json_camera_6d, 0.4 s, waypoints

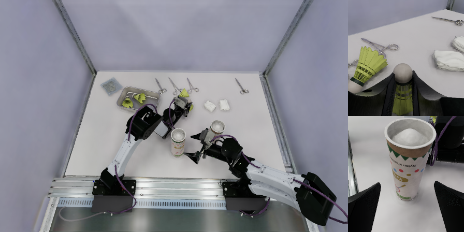R 71 133 869, -90 -29 32, 41 -80 44, 84. L 89 -81 1112, 61 -73 30, 79 53 -31, 20. Camera 963, -1 -52 -86
{"right": {"position": [0.071, 0.133, 0.869], "rotation": [-0.125, -0.529, -0.839, 0.407, -0.799, 0.443], "gripper": 0.084}, "left": {"position": [0.089, -0.081, 1.112], "rotation": [-0.067, -0.420, -0.905, 0.788, 0.534, -0.306], "gripper": 0.020}}

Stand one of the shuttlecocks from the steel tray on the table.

{"right": {"position": [0.071, 0.133, 0.869], "rotation": [-0.126, -0.530, -0.839, 0.407, -0.799, 0.443], "gripper": 0.084}, "left": {"position": [0.094, -0.077, 1.103], "rotation": [-0.079, -0.434, -0.897, 0.778, 0.537, -0.328], "gripper": 0.020}}
